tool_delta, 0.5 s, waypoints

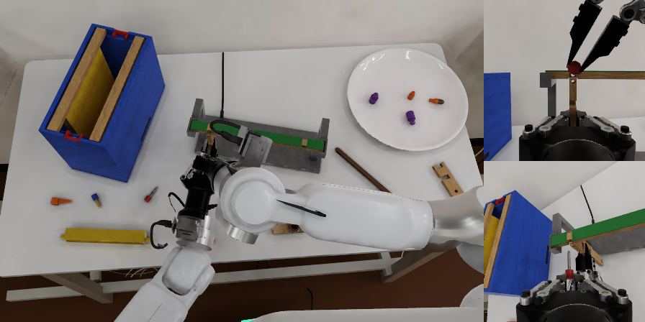R -79 855 386, -33 75 57, 85 50 -16, 12. L -67 929 460, 18 0 98, 98 -1 -18, 10. Camera 1081, 0 91 40, 100 0 0

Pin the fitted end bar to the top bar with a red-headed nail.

R500500500500500500488 L505500500500500500490
